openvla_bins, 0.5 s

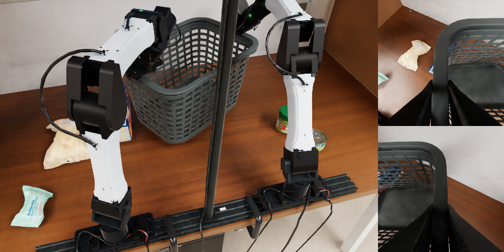R 148 -337 1126, -51 20 84, 70 -47 54, 24. L -164 -152 930, -45 27 85, 70 -48 52, 25. Camera 791, 0 -73 -68

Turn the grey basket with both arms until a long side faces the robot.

144 154 101 127 144 145 0 123 132 124 128 146 145 0
